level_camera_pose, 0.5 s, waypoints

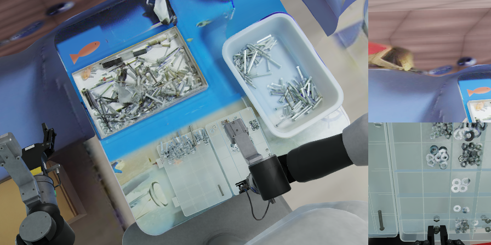R 165 1208 74, 0 100 0, 93 0 37, 7. L -332 1034 160, -34 56 75, 91 0 41, 70. Camera 1228, 0 98 18, 100 0 0
R541802268500600500593500537007 L417758290466556575591500541070

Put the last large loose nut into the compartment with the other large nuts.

R541803268500600500593500537022
